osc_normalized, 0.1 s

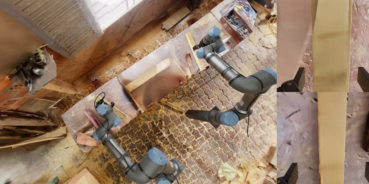R 618 -714 78, 0 0 -100, 38 92 0, 88. L 752 317 100, 1 0 -100, 21 -98 0, 72. Camera 588 119 1370, 8 -8 -99, -67 -74 0

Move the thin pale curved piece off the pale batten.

[0.000, 0.000, 0.000, 0.000, 0.000, 0.000, -1.00, -0.003, -0.001, -0.014, 0.000, 0.000, 0.000, -0.66]
